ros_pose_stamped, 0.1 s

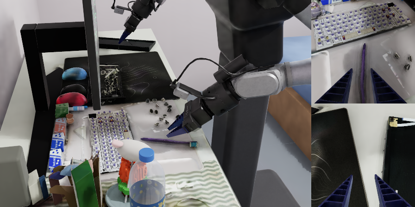R 305 -627 66, 63 -10 -77, -20 -98 -4, 44. L 232 138 47, 74 -24 -63, -31 -95 0, 37. Camera 444 1051 688, -16 -85 -50, -98 18 0
right_pose: {position: {x: 0.3054, y: -0.6266, z: 0.0659}, orientation: {x: 0.935, y: -0.103, z: 0.338, w: 0.014}}
right_gripper: {position: 0.0441}
left_pose: {position: {x: 0.2318, y: 0.1379, z: 0.0469}, orientation: {x: 0.890, y: -0.141, z: 0.428, w: 0.065}}
left_gripper: {position: 0.0369}

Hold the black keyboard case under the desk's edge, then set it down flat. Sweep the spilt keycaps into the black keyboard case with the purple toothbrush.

right_pose: {position: {x: 0.3115, y: -0.6546, z: 0.0647}, orientation: {x: 0.943, y: -0.131, z: 0.305, w: 0.030}}
right_gripper: {position: 0.0408}
left_pose: {position: {x: 0.2314, y: 0.1374, z: 0.0465}, orientation: {x: 0.890, y: -0.144, z: 0.427, w: 0.065}}
left_gripper: {position: 0.0358}
